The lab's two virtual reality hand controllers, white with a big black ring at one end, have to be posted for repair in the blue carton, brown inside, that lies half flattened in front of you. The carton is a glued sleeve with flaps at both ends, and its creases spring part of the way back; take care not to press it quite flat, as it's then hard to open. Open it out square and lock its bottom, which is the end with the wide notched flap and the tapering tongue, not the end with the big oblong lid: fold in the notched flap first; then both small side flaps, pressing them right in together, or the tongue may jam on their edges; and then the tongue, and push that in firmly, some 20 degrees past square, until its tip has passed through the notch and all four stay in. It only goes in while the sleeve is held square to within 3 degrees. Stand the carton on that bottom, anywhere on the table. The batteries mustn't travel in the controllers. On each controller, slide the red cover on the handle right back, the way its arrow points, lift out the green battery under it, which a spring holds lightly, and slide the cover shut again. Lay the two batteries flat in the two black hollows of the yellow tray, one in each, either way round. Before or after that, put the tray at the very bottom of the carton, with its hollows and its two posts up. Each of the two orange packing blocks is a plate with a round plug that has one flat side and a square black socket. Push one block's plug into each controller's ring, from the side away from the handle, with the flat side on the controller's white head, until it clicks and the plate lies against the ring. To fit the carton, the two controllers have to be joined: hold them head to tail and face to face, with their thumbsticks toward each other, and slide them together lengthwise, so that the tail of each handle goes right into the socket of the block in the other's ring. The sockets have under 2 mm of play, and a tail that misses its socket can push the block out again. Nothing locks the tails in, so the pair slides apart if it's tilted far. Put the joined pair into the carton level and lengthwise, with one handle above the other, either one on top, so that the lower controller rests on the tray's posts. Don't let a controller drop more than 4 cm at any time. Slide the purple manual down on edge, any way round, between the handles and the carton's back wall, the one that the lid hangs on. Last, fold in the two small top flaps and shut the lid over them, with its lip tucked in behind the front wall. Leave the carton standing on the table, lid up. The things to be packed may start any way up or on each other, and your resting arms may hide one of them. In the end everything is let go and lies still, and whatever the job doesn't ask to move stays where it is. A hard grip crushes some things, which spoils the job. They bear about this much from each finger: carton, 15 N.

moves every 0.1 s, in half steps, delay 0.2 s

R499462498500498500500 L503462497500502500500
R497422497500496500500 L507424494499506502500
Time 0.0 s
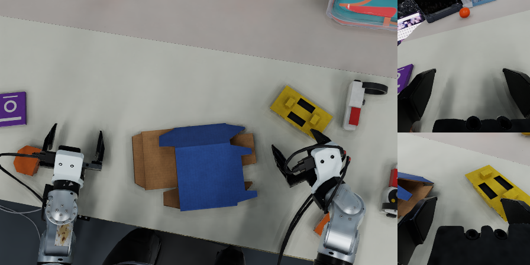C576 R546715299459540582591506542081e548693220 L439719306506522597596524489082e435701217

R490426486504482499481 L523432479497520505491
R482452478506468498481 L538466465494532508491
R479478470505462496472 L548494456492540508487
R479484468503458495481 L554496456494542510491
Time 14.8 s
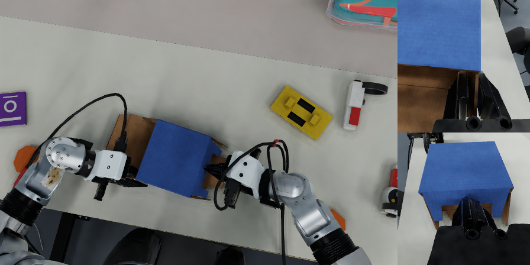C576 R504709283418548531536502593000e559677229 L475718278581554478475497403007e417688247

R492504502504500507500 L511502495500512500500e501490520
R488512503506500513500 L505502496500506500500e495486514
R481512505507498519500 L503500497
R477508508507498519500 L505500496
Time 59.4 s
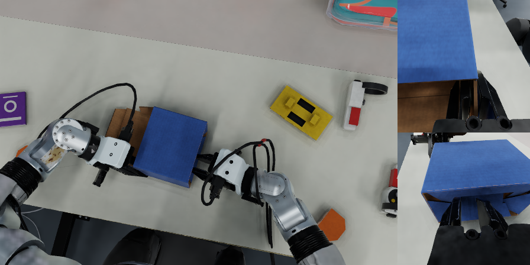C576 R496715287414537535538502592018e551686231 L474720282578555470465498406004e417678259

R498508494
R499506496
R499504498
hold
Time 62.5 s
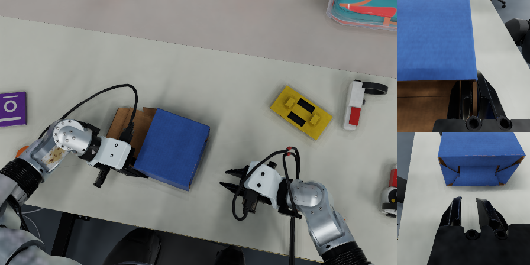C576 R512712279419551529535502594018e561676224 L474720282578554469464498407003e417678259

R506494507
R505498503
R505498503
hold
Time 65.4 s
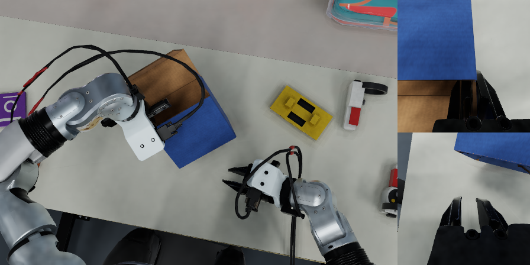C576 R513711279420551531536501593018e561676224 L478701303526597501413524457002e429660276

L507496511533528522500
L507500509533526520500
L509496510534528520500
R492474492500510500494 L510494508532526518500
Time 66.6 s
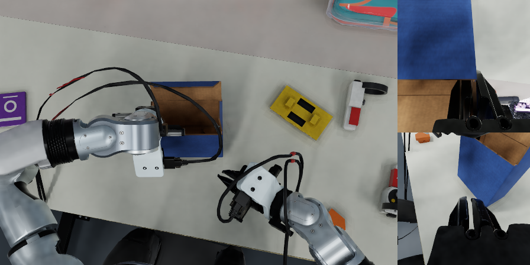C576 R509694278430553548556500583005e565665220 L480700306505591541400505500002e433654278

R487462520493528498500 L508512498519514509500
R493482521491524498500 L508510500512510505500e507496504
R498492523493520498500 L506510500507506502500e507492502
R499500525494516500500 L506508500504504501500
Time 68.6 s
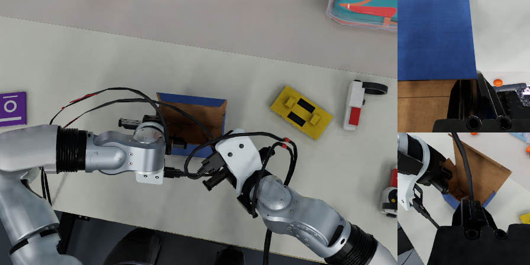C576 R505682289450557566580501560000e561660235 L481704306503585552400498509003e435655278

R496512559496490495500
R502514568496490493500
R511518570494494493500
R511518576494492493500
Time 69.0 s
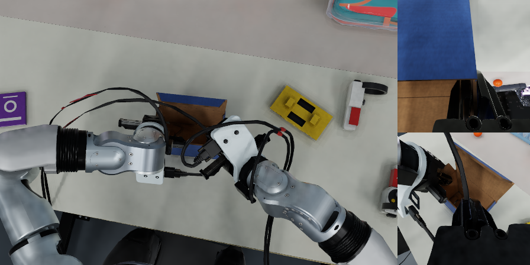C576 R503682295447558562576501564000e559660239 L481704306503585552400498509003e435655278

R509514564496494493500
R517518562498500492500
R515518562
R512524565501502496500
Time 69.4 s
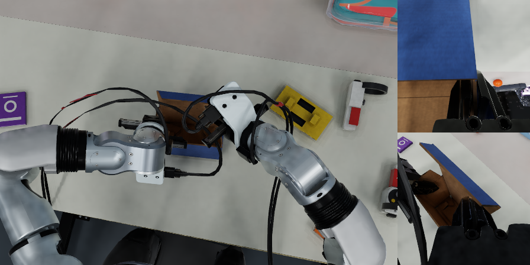C576 R504686306446562556573502568000e553660247 L481704306503585552400498509003e435655278

R514532558500502494500
R512522536
R511506518
R499484480501496496500
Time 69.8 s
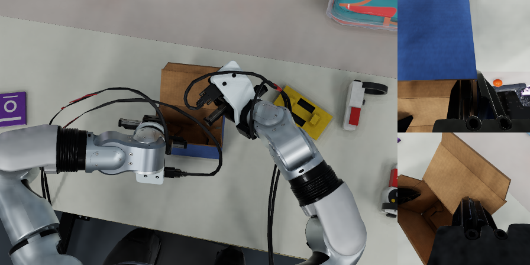C576 R505692316447564555574503567000e548660252 L481704306503585552400498509003e435655278

R488472447496492493500
R483472447496492495500
R476486444495488495500
R476500444495488495500
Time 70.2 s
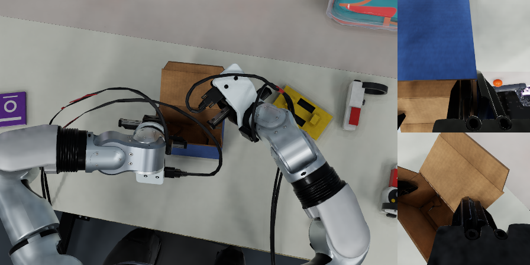C576 R506691312450568554573501568000e549659251 L481704306503585552400498509003e435655278

R487512444495488495500
R496518449495490497500
R512514468499494498500
R521518480
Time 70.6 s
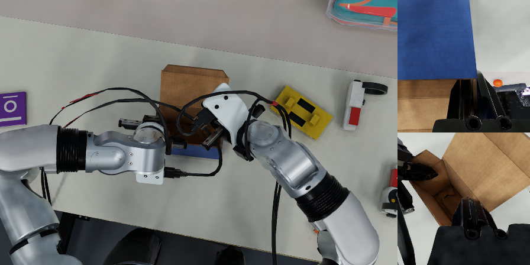C576 R504691303449571548569501572000e552659249 L481704306503585552400498509003e435655278

R520510490
R514510498
R508514500
R506514500
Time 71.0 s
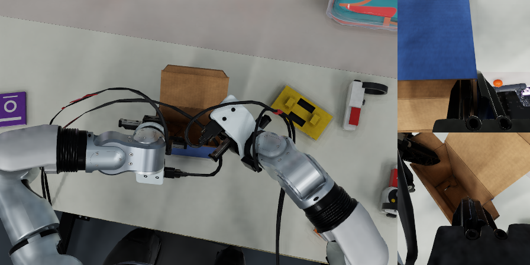C576 R507695300448572547568502573000e555660245 L481704306503585552400498509003e435655278

R506512500
R504510501492498488500
R500510500482498478500
R500512500476500471500
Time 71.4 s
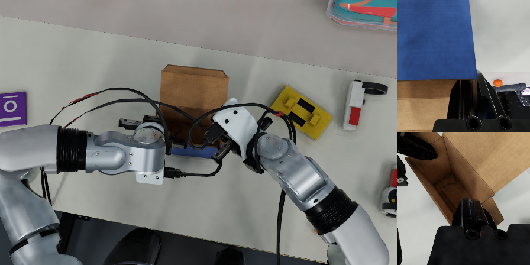C576 R507697299448572546568502574000e555661245 L481704306503585552400498509003e435655279

R501514498473502470500
R503510497480502481500
R505506496489502491500
R506502498
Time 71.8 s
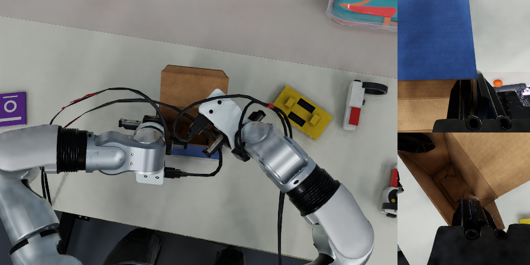C576 R506698300460584536567500575000e549657252 L481704306503585552400498509003e435655279

hold
L500500500500500500524
L500500500500500500524
L499494504503498497513
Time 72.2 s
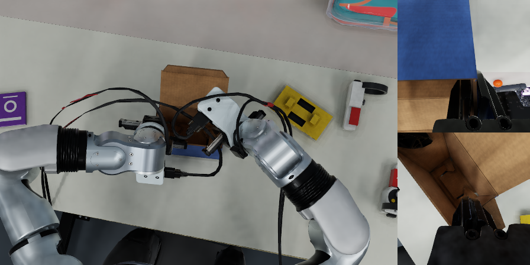C576 R507699300463587534568500574000e547656253 L481705305503586551401497510013e435655279

L500494506
L499494504
L501494504
L501480502
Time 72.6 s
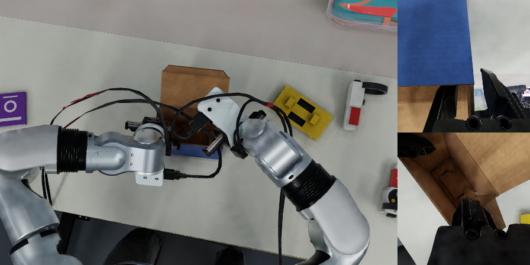C576 R507699300463587533567500574000e547656253 L480705305503586551400498509026e435655278

L501464502
L500454500
L501454498
L501456496
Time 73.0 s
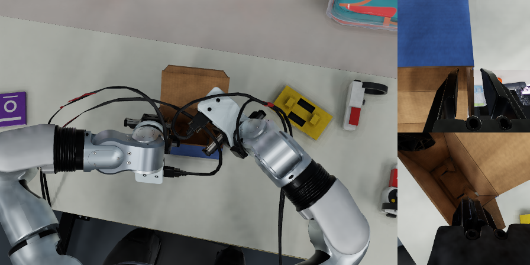C576 R507699300463587533567500574000e547655253 L481700306504585553400499509026e434652278

L499456496
L489472499
L482488501
L476498503e482482486
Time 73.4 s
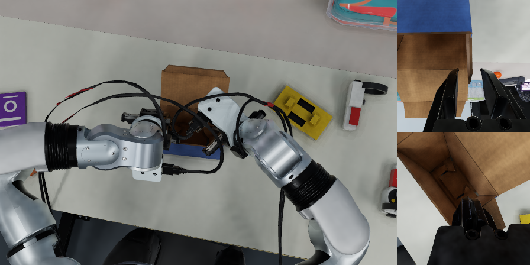C576 R507699300463587533567500574000e547655253 L481693306504585552400499510026e433648277

L476500503e481482484
L473504499
L473508499
L473506499
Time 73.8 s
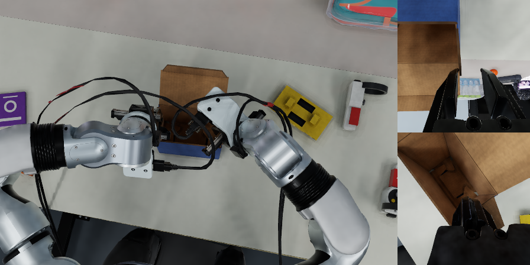C576 R507699300463587534567500574000e547655253 L476692307504585553400499509026e430646275

L473506499
L481506499
L491504498
L496504499
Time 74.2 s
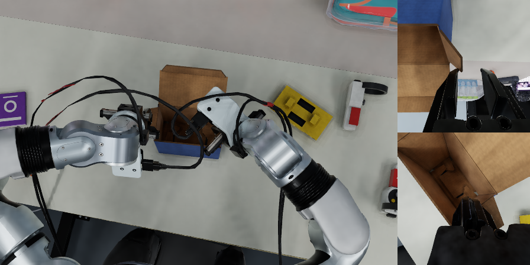C576 R507698300463586534567500574000e547655253 L472692307504585552400500509026e427645272

L496504499
L494492500
L494480500
L496474499
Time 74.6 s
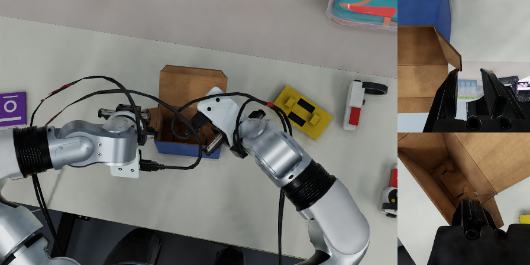C576 R507698300463586534567500574000e547655253 L472692307504585552400499510026e426645272

L498480501
L498484501
L499484502
L499480502
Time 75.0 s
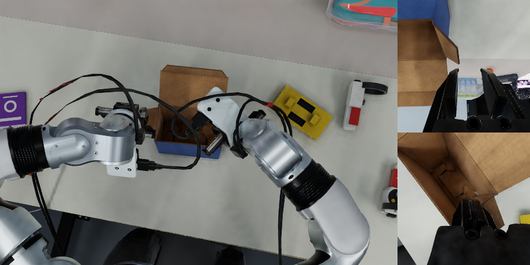C576 R507699300463587533567500574000e547655253 L471689307504585552401498510026e426643271

L499480502
L498480501
L498484501
L498490501
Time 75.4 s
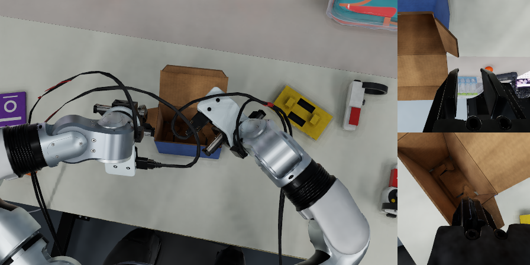C576 R507699300463587533567500574000e547655253 L471686307504585552401498510026e426642271

L501494502
L501496502
L501496502
hold
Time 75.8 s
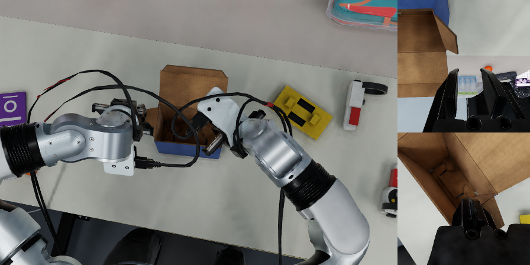C576 R507699300463587533567500574000e547655253 L471685307503585552401498510026e426642271

hold
hold
hold
hold
R499472498507502509500
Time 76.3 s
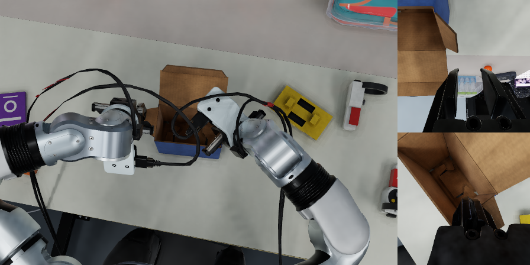C576 R507699300463587533567500574000e548655252 L471684307504585552400499509026e426641271

R499444496513502517500
R507432479521502525500
R516436469526504528500
R520438461529506531500
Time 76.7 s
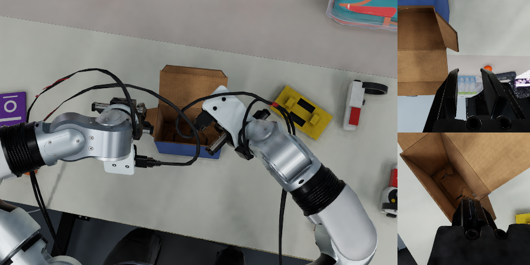C576 R508693300459582539569500572000e551655249 L471684307504585552400499509026e426641271

R517438458532506533500
R505454474523502523500
R490470488513498511500
R487484499505496505500
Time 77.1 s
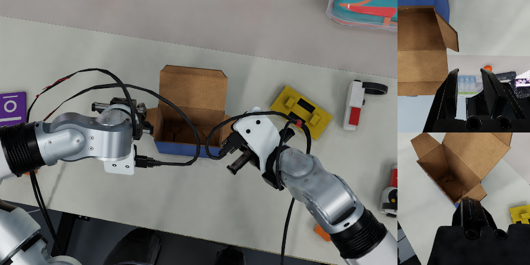C576 R515684292449566555574501567000e561657236 L471684307504585552400499509026e426641271

R496496499
R498496499
hold
hold
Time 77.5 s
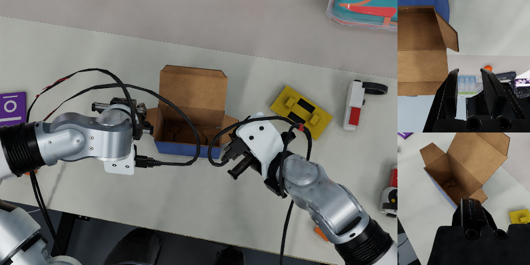C576 R514683292447564555573501569000e562656234 L471684307504585552400499509026e426641271

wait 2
R509500504501490489514
R519500507502480477509
R531506516503474464512
R535516515500474463507
R537520515500474463512
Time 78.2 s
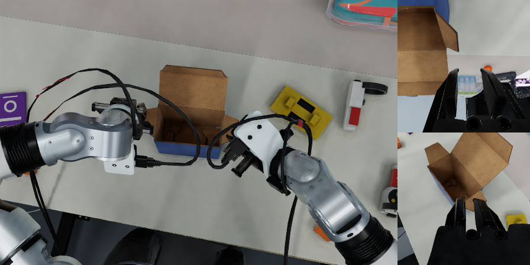C576 R514681293447568550564493577012e561654236 L471684307504585552400499509026e426641271

R537520515500474463509
R535520515500472463513
R535520515502472462509
R536520517502472462513
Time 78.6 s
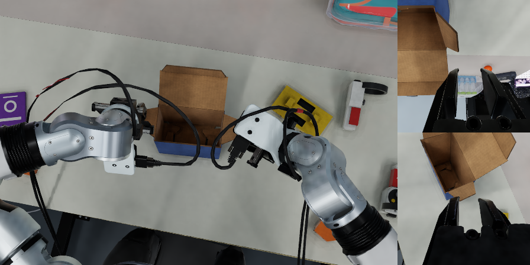C576 R519683295452577543549483586026e560651238 L471684307504585552400499509026e426641271

R533520516502472462509
R534520518502472462513
R535522515502472462509
R535522515504472462512
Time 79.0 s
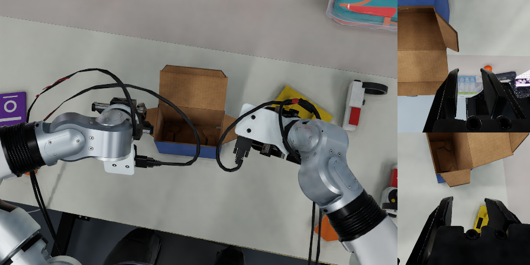C576 R524685297462585535528475593042e558649241 L471684307504585552400499509026e426641271

R535522515504472462509
R535520515502470462513
R536520517502470462509
R536522517504470462512
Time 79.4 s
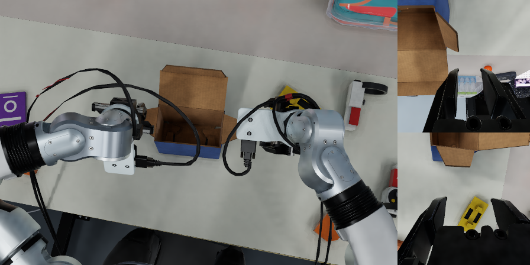C576 R529689299474592530505470595058e556648243 L471684307504585552400499509026e426641271

R535522515504472462509
R533522516504472462511
R533522516502470462507
R535524515502470462506
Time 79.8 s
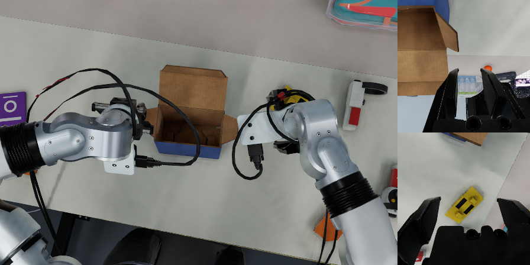C576 R534693302490595528478470593076e554649246 L471684307504585552400499509026e426641271

R535524515502470462500
R536526517504470462500
R534526518504470462500
R536526517504470462500
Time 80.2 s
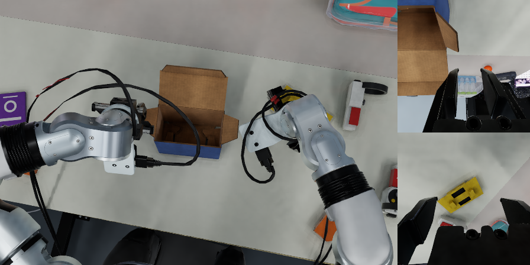C576 R539697303502596528458476587081e552650248 L471684307504585552400499509026e426641271

R535528515504470462500
R533526516503472464500
R531524514503476466500
R526522512503482472500
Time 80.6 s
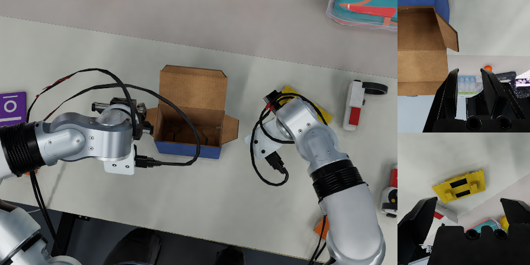C576 R544702306517593532436486576081e550651250 L471684307504585552400499509026e426641271

R524518510502486477500
R521518507501488481500
R520516505500490484500
R518516505500490484500
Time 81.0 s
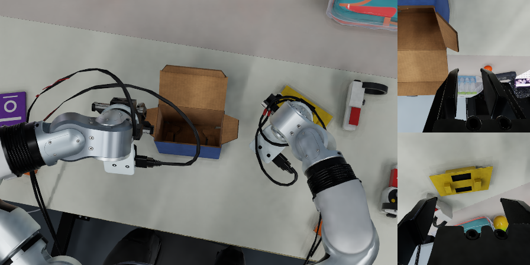C576 R546705308525590535428493569081e549652252 L471684307504585552400499509026e426641271

R516516506500490484500
R518514503500490485500
R515510502501494489500
R511506501500498494500
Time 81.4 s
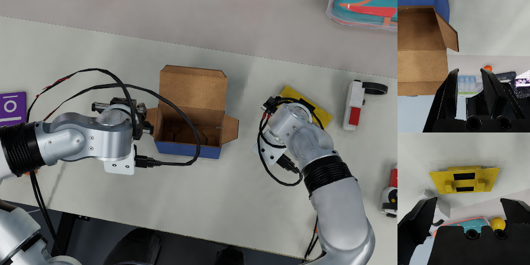C576 R548708309529588537423499563081e548653252 L471684307504585552400499509026e426641271

R509502502
R507500502
R506502500
R506502500
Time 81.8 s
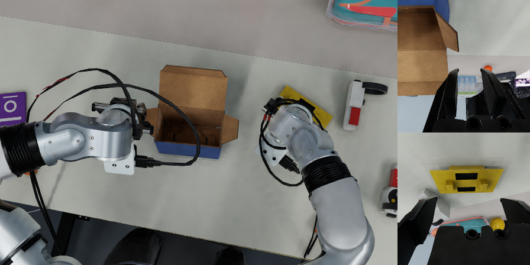C576 R549708309530588537422500563081e548653252 L471684307504585552400499509026e426641271

R504500501
hold
hold
hold
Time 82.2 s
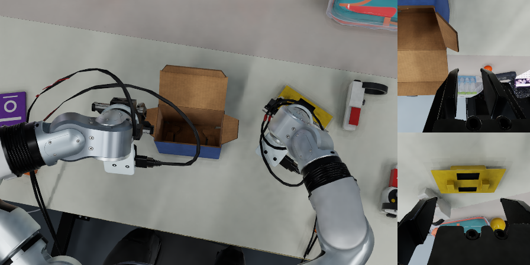C576 R549709309531588537422501563081e548653253 L471684307504585552400499509026e426641271

hold
R507516511502498499500
R511530518504496499500
R517536518
R517522508
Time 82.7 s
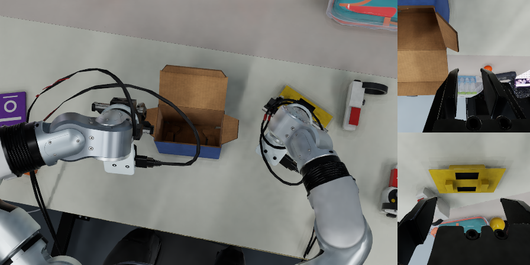C576 R549710310530587538421500562081e547654253 L471684307504585552400499509026e426641271

R514518506500500500500
R512518507
R512520507
R511516503499500498500
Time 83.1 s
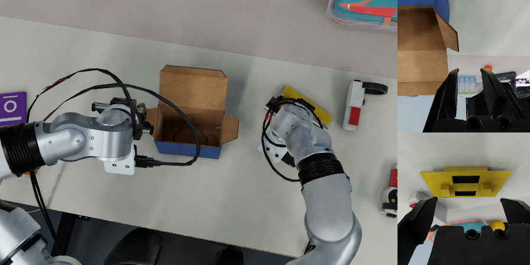C576 R551714312530587540421500561081e545657255 L471684307504585552400499509026e426641271

R513516501
R511516503
R511518503
R513516503
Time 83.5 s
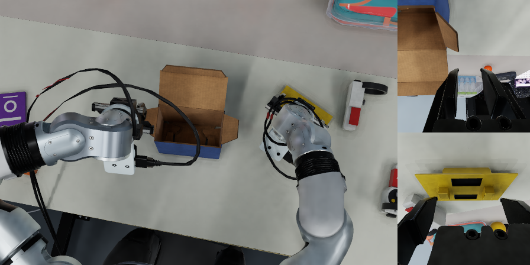C576 R552717314530587540420499560081e542659256 L471684307504585552400499509026e426641271

R512512499
R510506497
R507504496
R505504496
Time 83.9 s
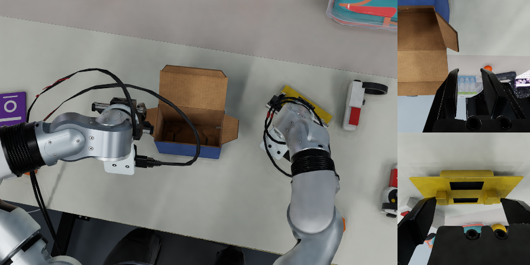C576 R553719315530586540420499560081e540661257 L471684307504585552400499509026e426641271

R505504495498500499476
R505504495498500499476
R505502496498500501487
R503502497500500500487
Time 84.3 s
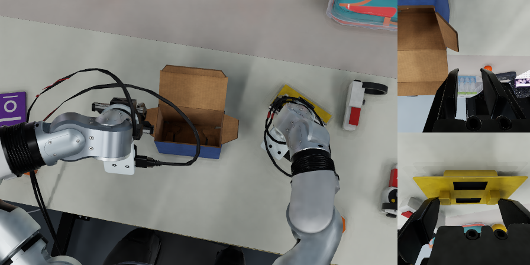C576 R553719315530587540420500560071e540661257 L471684307504585552400499509026e426641271

R503502497499500498487
hold
hold
hold
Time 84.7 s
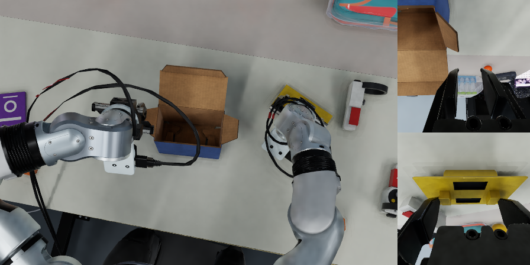C576 R553719315530586540420500560071e540661257 L471684307504585552400499509026e426641271

hold
R499478498
R499452498
R496456501
R490472509504500505490
R490486509504500505490
